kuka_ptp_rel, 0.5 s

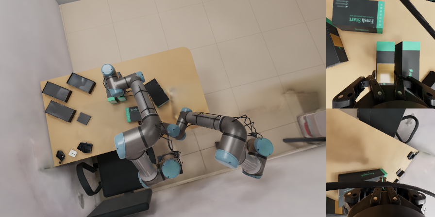R joints 145 -48 98 -192 -85 47, 340 446 94, 38 69 -61, -32 72 61, 7. L joints 99 -58 84 -116 -90 8, 649 545 86, 0 1 -100, -3 100 1, 60. Camera 167 325 1441, 17 -4 -98, -22 -97 0

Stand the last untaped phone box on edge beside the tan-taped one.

R: GRIP(5.8)
L: PTP_REL {A1 -0.09, A2 -2.15, A3 -2.63, A4 5.01, A5 0.00, A6 -0.60}
L: GRIP(87.5)
